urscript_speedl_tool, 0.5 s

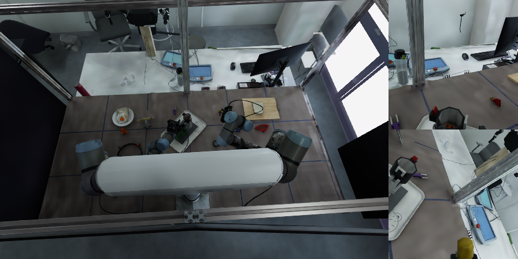R 215 1304 760, -41 58 70, 26 -66 70, 19. L -98 1349 689, 38 46 80, 92 -10 -38, 41. Camera 1651, 0 91 42, 100 0 0

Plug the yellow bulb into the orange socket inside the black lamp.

speedl(in_tool([0.006, 0.001, 0.001, -0.01, 0.01, 0.03]), a=5) # right
rq_move(254) # right
speedl(in_tool([0.000, 0.000, 0.000, 0.00, 0.00, 0.00]), a=5) # left
rq_move(138) # left
